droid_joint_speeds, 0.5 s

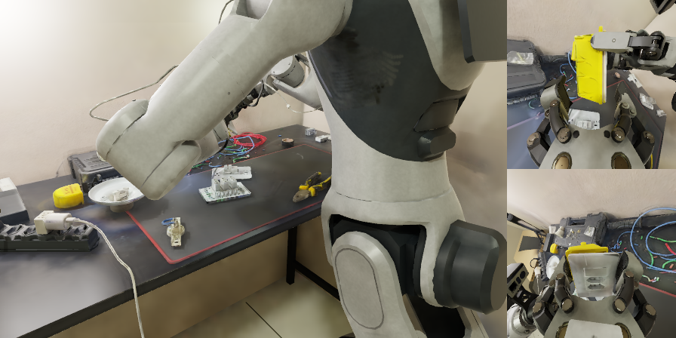R joints -59 -85 56 -101 -50 30 49, 517 58 174, 69 54 -48, 26 -80 -53, 89. L joints 73 -42 -47 -112 20 6 2, 455 98 148, 78 -60 -19, -47 -75 47, 82. Camera -419 628 420, 74 -56 -38, -61 -80 0

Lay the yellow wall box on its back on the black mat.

[0.28, 0.27, -0.03, 0.14, 0.09, -0.46, 0.35, 0.43, -0.05, 0.45, -0.06, -0.18, 0.01, -0.29, -0.30, 0.32]
